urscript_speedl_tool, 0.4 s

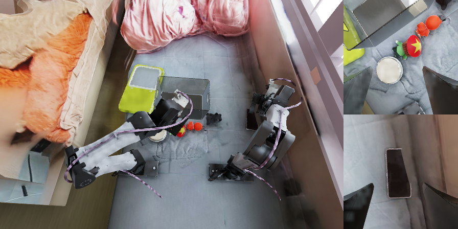R 452 832 475, 16 78 61, 97 0 -25, 87. L -12 739 379, 35 69 63, 78 15 -61, 87. Camera 940, -1 88 48, 100 1 0

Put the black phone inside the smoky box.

speedl(in_tool([-0.053, -0.003, 0.044, 0.04, -0.12, -0.02]), a=5) # right
rq_move(0) # right
speedl(in_tool([0.000, 0.000, 0.000, 0.00, 0.00, 0.00]), a=5) # left
rq_move(0) # left
